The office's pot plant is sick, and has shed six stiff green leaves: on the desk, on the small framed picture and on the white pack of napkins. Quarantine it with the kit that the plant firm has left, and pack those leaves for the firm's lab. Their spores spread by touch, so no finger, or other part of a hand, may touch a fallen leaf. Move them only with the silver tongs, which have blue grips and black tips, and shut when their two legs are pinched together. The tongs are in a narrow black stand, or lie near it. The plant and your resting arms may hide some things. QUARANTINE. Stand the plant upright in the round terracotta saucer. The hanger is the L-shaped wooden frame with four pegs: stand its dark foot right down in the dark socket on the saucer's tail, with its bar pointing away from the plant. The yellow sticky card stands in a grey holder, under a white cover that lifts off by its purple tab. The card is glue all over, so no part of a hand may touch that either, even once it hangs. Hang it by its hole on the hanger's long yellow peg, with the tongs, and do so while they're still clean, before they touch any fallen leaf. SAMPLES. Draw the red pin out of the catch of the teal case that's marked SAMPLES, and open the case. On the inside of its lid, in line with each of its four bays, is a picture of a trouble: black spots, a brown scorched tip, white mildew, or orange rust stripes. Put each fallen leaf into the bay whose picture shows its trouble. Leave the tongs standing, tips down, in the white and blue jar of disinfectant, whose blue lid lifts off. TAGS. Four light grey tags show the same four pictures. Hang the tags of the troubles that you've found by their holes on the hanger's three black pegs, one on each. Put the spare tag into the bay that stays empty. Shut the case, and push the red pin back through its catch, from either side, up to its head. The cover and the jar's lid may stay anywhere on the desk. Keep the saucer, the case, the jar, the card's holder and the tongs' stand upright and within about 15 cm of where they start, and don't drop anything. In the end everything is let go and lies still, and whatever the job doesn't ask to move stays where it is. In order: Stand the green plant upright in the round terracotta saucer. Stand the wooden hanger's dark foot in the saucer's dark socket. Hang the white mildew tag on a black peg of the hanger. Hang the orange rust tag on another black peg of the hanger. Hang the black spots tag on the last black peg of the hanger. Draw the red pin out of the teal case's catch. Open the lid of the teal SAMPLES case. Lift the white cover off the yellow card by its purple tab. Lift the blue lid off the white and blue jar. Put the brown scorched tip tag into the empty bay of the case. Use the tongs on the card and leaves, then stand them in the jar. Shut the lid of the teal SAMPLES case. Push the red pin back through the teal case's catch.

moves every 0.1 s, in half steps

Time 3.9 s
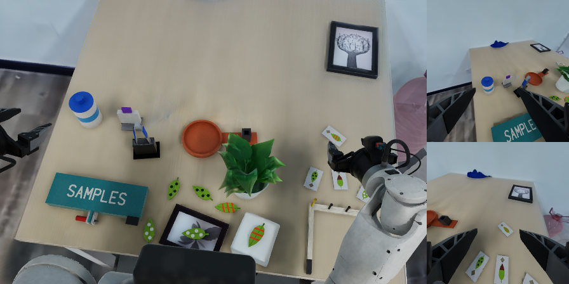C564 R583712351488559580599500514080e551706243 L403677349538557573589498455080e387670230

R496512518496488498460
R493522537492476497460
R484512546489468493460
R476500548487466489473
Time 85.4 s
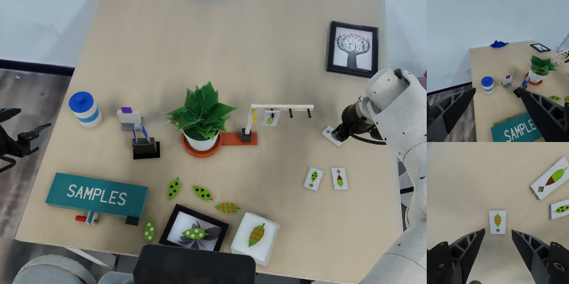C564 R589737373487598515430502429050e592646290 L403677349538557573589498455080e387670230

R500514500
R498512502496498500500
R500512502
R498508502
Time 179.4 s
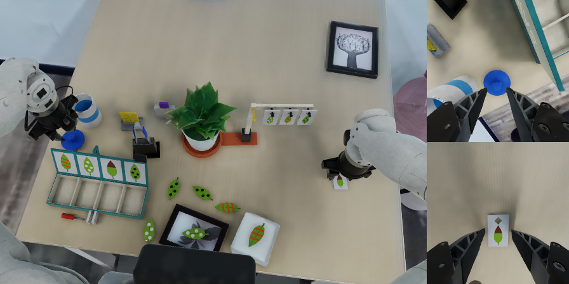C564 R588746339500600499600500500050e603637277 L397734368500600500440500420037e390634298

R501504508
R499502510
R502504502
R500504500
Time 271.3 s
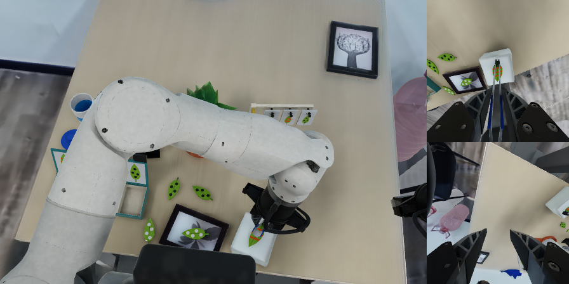C564 R602695311492594533402499478043e601599219 L527712298483596477582501443018e470614315

L500472500
L500472500
L500482500
L500492498
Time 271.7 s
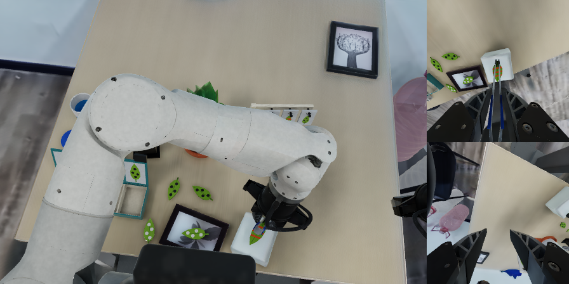C564 R602695311492594533402499478043e601599219 L527708298483596478582501443018e468612315

L500498498
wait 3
L490494501500492498490
L478492504502484498490
L472494506504480500490
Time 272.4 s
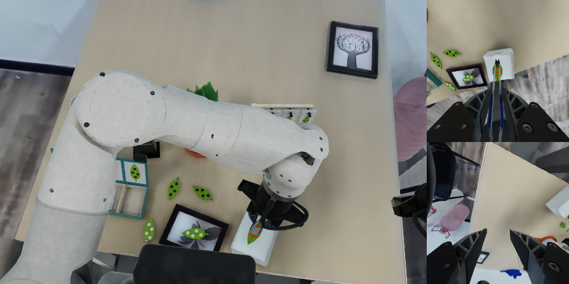C564 R602695311492594533402499478043e601599219 L524707298486596477586501450018e465610316

L476496504502486500490
L476496506502486500490
L474496506504482500490
L470494506504480500490
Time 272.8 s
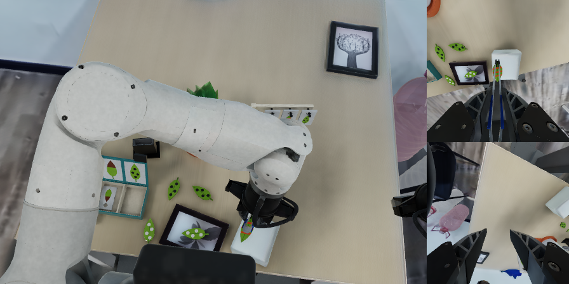C564 R602695311492594533402499478043e601599219 L519706299489597478592501460018e459608316

L470494506502480500490
L470496506502480500490
L470496506502480500490
L470496506502480500490
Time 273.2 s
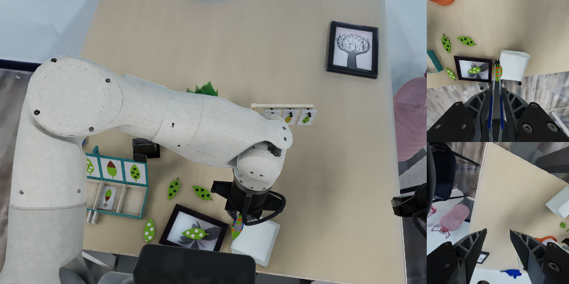C564 R602695311492594533402499478043e601599219 L514705301493597478597501474018e451605317

L470496506502482500490
L470496506502482500490
L470496506502480498490
L470496506502480498490
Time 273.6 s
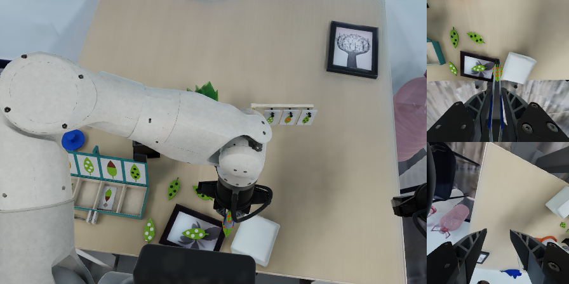C564 R602695311492594533402499478043e601599219 L508704302497598478599500488018e443603316

L470498505502480500490
L472498506502480500490
L470498506500480500490
L470498506500480500490
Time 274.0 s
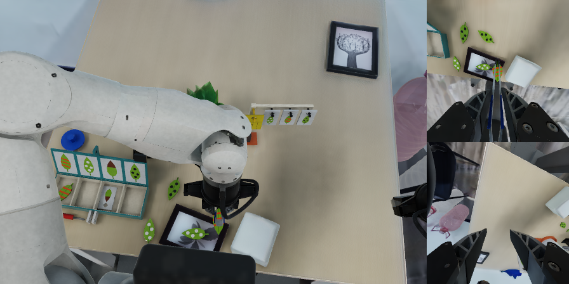C564 R602695311492594533402499478043e601599219 L502704304500598479600500502018e435602315

L470498506502480500490
L470498506502480500490
L470498506500480500490
L470500506500480500490
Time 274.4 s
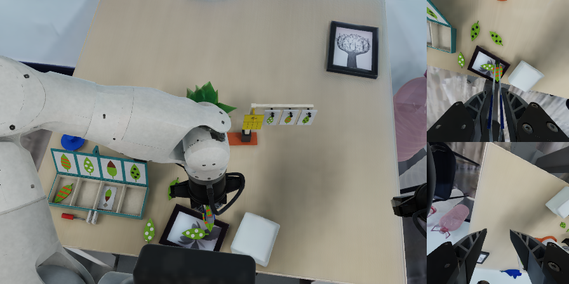C564 R602695311492594533402499478043e601599219 L497703305504598480599500516018e428601313

L472500506500482498490
L470500505500480498490
L470500506500480500490
L470500506500480500490
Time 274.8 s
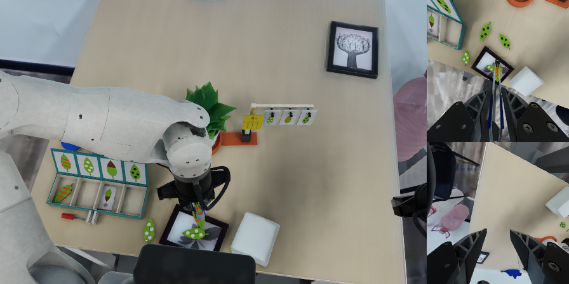C564 R602695311492594533402499478043e601599219 L491703306507598480595499530018e420601310

L472500506500480500490
L470500505500480500490
L470500506500480500490e459512485
L470502506500480500490e458514483
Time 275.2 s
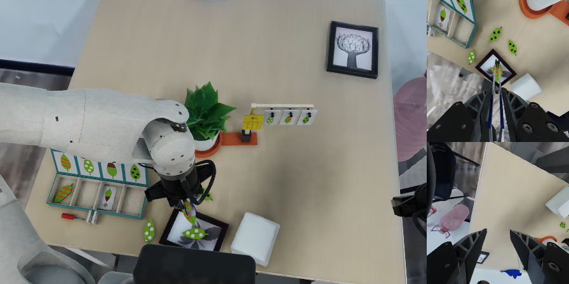C564 R602695311492594533402499478043e601599219 L485703308510598482590499544018e412602307

L472502504498480500490
L472502504498480500490
L472502506500480500490
L470502506500480498490
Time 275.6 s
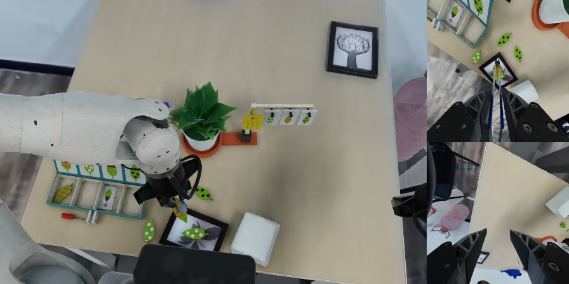C564 R602695311492594533402499478043e601599219 L480703309513598482583499556018e405604303

L470502506500480498490
L470504506500480500490
L472504506500480500490
L473502508500480500490
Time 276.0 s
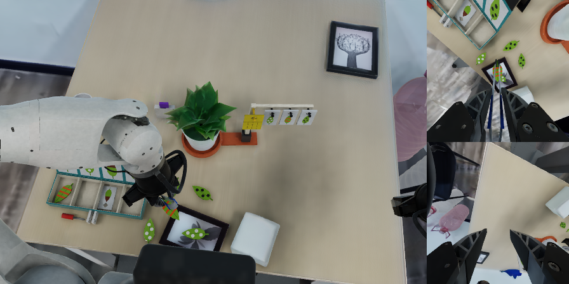C564 R602695311492594533402499478043e601599219 L474704310516597484574499567018e398606298

L472502506500480500490
L470504506498480500490
L470504506498482500490
L471504508500480500490
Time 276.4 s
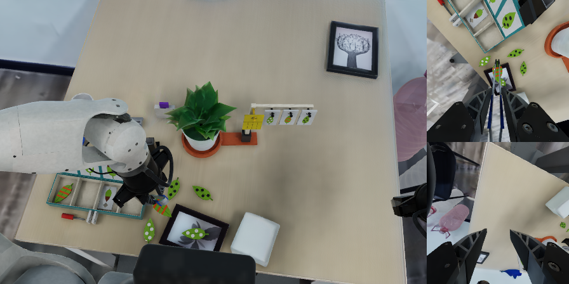C564 R602695311492594533402499478043e601599219 L468704312519597486564499577018e392609293

L470504506500480500490
L470504506500480500490
L472504506500480500490
L472504506498480500490
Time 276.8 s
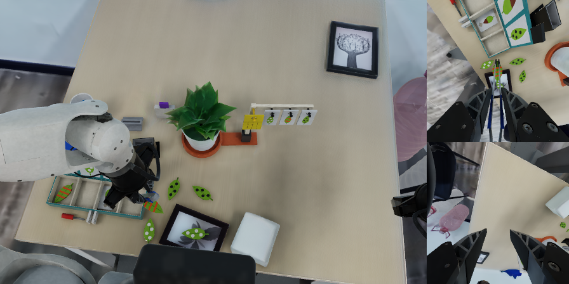C564 R602695311492594533402499478043e601599219 L463705313521597488552499585018e386612286

L472504506498482500490
L471504508500480500490
L471504508500480500490e473534466
L472504506500480500490
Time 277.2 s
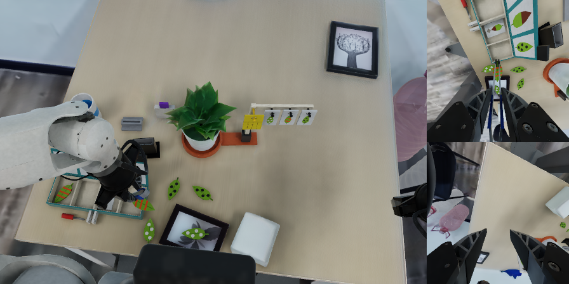C564 R602695311492594533402499478043e601599219 L457706315522597490540500592018e381618280

L474504506500480500490
L472504506500480500490
L472504506500480500490
L472504506500480500490
